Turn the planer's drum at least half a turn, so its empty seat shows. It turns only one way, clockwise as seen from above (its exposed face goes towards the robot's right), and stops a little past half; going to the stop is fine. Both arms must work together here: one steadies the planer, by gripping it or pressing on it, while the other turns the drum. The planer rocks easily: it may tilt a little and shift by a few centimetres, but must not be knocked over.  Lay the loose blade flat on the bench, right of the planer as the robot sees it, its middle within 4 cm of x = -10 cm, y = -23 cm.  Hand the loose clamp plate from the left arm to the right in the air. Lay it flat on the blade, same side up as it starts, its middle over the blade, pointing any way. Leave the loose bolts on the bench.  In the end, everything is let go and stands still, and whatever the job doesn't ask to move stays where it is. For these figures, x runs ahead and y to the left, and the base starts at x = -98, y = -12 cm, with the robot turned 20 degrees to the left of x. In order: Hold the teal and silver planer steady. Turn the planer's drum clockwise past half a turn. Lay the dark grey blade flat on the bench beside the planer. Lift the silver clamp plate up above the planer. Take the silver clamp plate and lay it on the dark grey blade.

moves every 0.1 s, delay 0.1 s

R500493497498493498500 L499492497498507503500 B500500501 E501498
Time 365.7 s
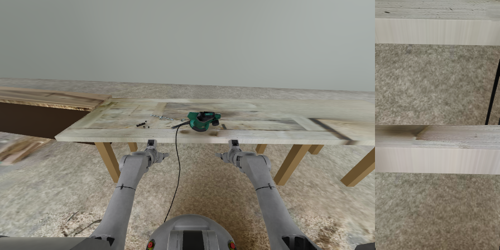C533 R564660408500563578600499500119e555601264 L452661410501565576600501498119e436600264 E500533

R500486495495487495500 L499486495495514505500
R504477494493480492500 L494477494493520508500
R505471493492476491500 L492472493492524510500
R511469493491476489500 L488468493492525511500
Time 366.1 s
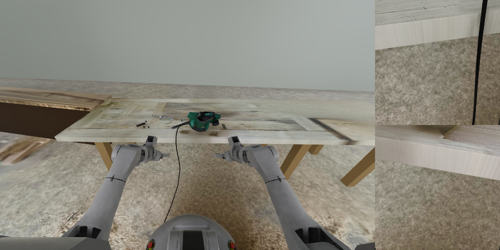C533 R562654404485571569596494527119e569598269 L454655407516573567595507470119e422592272 E500533

R513468494492476489500 L485467494492525512500
R513466495492476489500 L484467495492525512500
R515466496492477489500 L481466497492524512500
R516464497493477490500 L481464498493524511500
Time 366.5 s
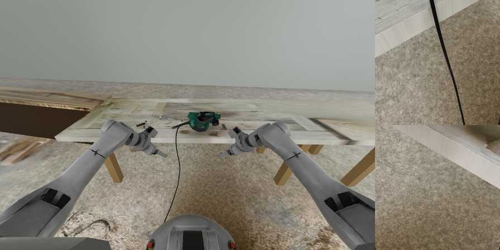C533 R562644399473583550578488561119e592586282 L454646401526584547575513435119e403571286 E500533

R515461500494476490500 L483460501494524510500
R512462500493476490500 L486460500494525510500
R511459502494476490500 L488459502495525510500
R508459502495476491500 L492461500495525510500
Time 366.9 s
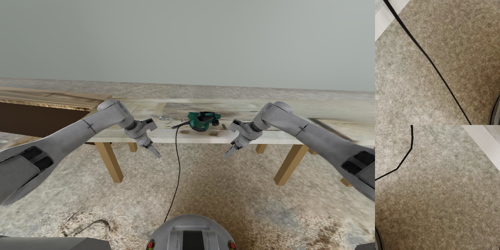C533 R563635395470592527550491586119e605568294 L451636396528593526545511411119e398547298 E500533

R505461501495476491500 L495464498494525509500e510448527
R501465498494476491500e500448530 L499466495493525509500e514440527
R497466496493475491500e501434531 L499462498495525509500
R498458501496475493500 L504458495493516502500
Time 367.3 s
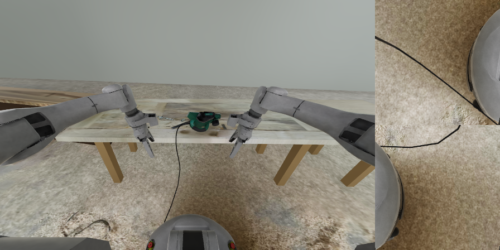C533 R564628388477597503516501599119e606550305 L450630389520598503509501400119e403527308 E500533

R495455506500474495500 L507456492490506497500
R491464500501472498500 L509458487488494492500
R489468497502471500500 L514458483486487488500
R490473494502471500500 L516469473484484487500e523465504
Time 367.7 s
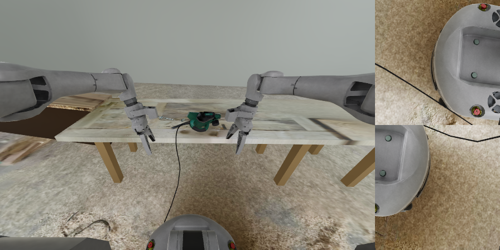C533 R562618386483598493478503598119e605531311 L454619377531593482513477404119e413507314 E500533

R489476491501471500500 L518470474485484488500
R488478490501471500500 L520475470484485488500
R487479490501471500500 L520481463482484487500e512485501
R487482487500471500500 L521480466483485487500
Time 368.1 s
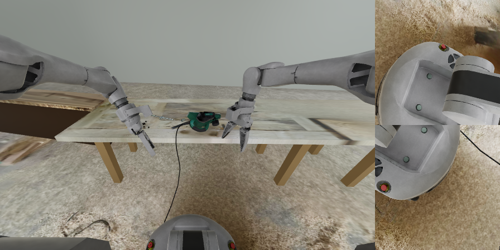C533 R558611381487598487442503581119e602520313 L461612362553579470529450419119e417499315 E500533

R486484486500470500500 L522481462482485487500
R486485485501470500500 L519485461481486487500
R486486483500471500500 L516488462481486488500
R489489483500471499500 L512491470485489490500
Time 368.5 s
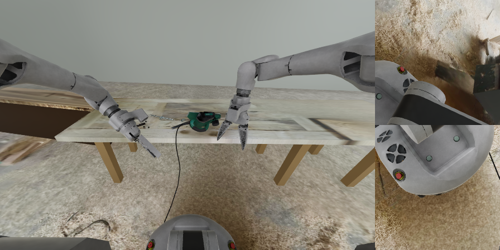C533 R553607374494598482414504551119e597514315 L470606348572560467533427440119e413499312 E500533

R487488484500471499500 L509494477489492493500
R488489483500471499500 L505496488494496496500
R489489483500471499500 L501499495
R489489483500470499500e482484504
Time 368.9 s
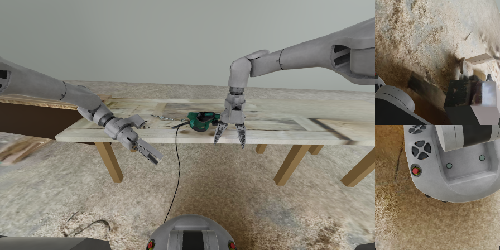C533 R547603367502598481401505514119e592510318 L472604342578553466532420449119e408501309 E500533

R488490482500470499500e481482504
R488488485500472499500
R489490484499474499500
R492493488500480499500
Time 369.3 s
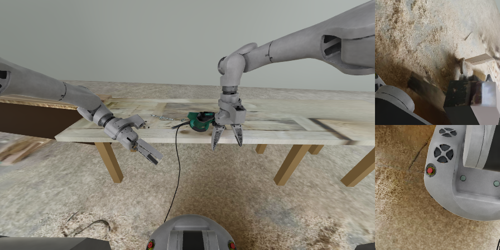C533 R542599360510598483403506475119e586505319 L472604342578553466532420449119e407501309 E500533

R494496490500485500500e489487500
R497497495500493500500e492487499
R499495500 Le496503498
R500498501 Le496503498
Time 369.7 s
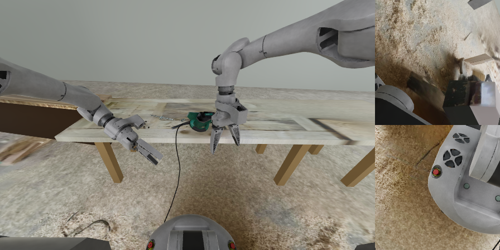C533 R540598358513598484407506464119e583502319 L472604342578552466532420449119e407501309 E500533

hold
hold
hold
hold
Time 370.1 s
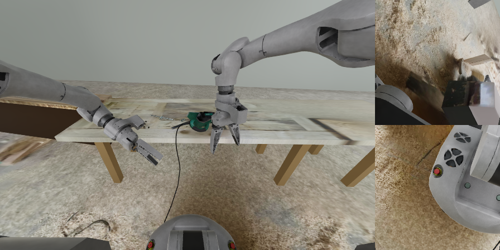C533 R540598358513598484407506464119e583502319 L472604341578552466532419450119e407502309 E500533

B505500499
B510500499
B514500499
B518500498
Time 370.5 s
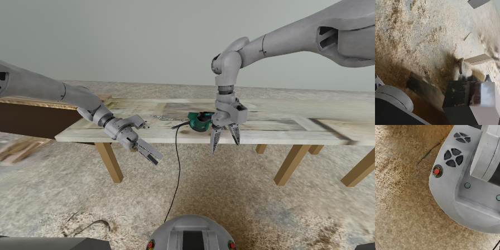C533 R540598359513598484407506464119e583502320 L472604342578552466532420450119e406502310 E500533

B520499498
B521499498
B522499498
B522499498
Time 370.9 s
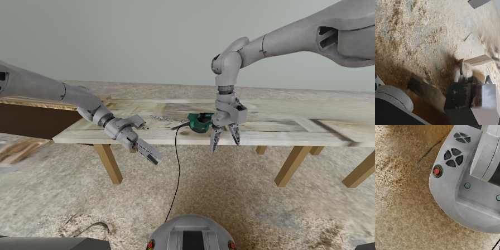C533 R541600359513598484407506464119e584504319 L473606343578552465531420449119e407503310 E500533

B522499498
B521499498
B521499498
B521498498
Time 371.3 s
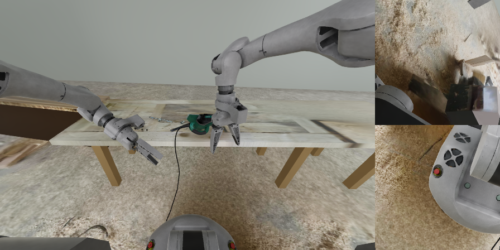C533 R541599360513598484407506464119e583503321 L472605344578552465531420449119e406503312 E500533

B521498498
B521498498
B522498497
B522498498
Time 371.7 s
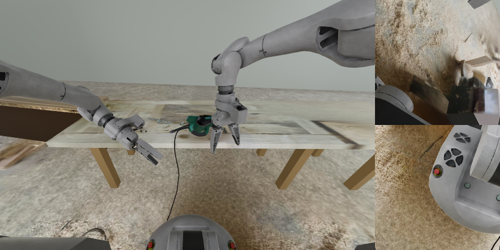C532 R541600359513598484407506464119e584504320 L473606342578552466532420450119e407503309 E500533

B522498498
B522498498
B521498497
B521498497
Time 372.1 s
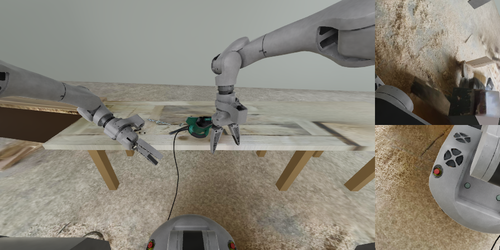C533 R542600360513598484407506464119e585504321 L473605343578552466532420450119e408503310 E500533

B521498498
B521498498
B521498498
B522498497
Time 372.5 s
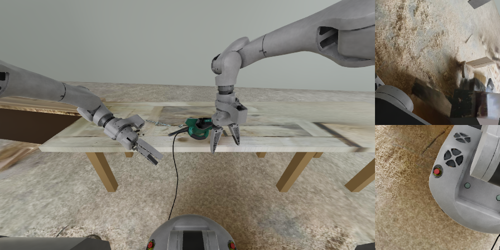C532 R540602360513598484407506464119e583506321 L471608344578552466532420450119e406505311 E500533

B522498498
B522498498
B522498498
B521498498
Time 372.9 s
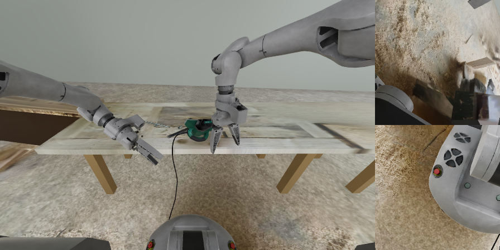C532 R544598356513598484407506464119e587502318 L475604340578552466532420450119e410502307 E500533

B521498497
B521498497
B521498498
B522498498
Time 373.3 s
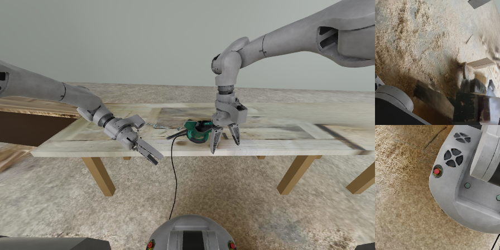C533 R542599360513598484407506464119e585503321 L473604344578552466532420450119e408502311 E500533

B522498498
B522499498
B522499498
B521499497
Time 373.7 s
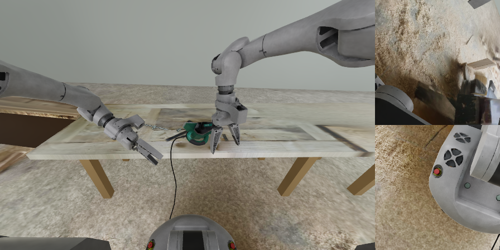C533 R540602359513598484407506463119e583506320 L472608342578552467532420450119e406505309 E500533

B521498498
B521498498
B521498498
B522498497
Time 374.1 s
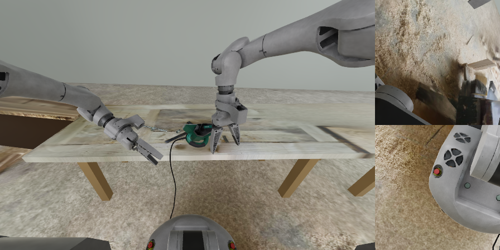C532 R542597360513598484407506463119e585501322 L473603344578552466532420450119e408500311 E500533

B522498497
B522498498
B522498498
B521498498
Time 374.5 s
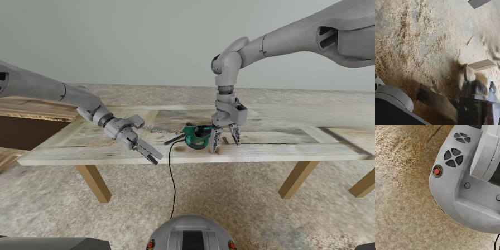C533 R543600361513598484407506463119e586504322 L474606344578552467532420450119e409504310 E500533

B521498498
B521498497
B521498497
B522498498
